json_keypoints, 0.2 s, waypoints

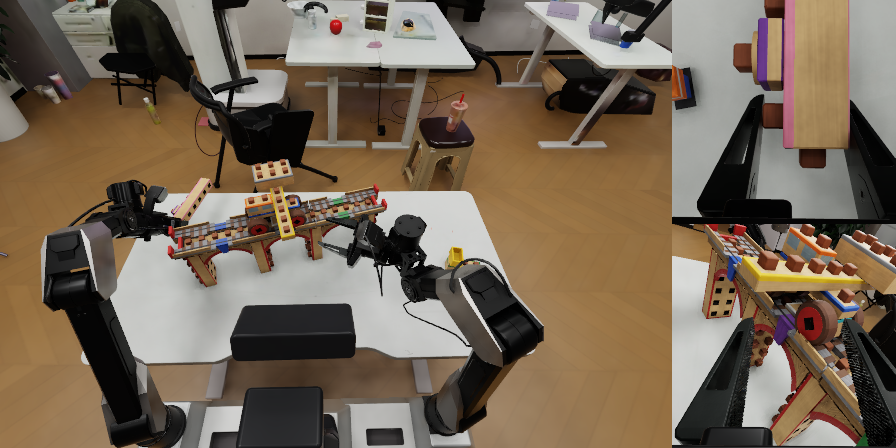R 325 -58 261, 35 93 4, 87 -34 36, 53. L 507 389 93, 68 -19 -71, -25 -97 2, 43. Camera -86 -54 804, 62 -4 -78, -4 -100 1
{"right": {"points": [282.9, -169.9, 256.6, 293.6, -45.2, 248.2, 357.1, -70.4, 274.3]}, "left": {"points": [425.6, 412.4, 177.6, 499.3, 358.6, 93.6, 515.2, 419.4, 92.1]}}

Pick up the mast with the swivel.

{"right": {"points": [271.6, -166.7, 258.6, 283.3, -42.0, 253.3, 347.0, -68.2, 277.0]}, "left": {"points": [426.6, 416.7, 204.0, 509.2, 381.5, 123.8, 514.6, 400.8, 123.4]}}
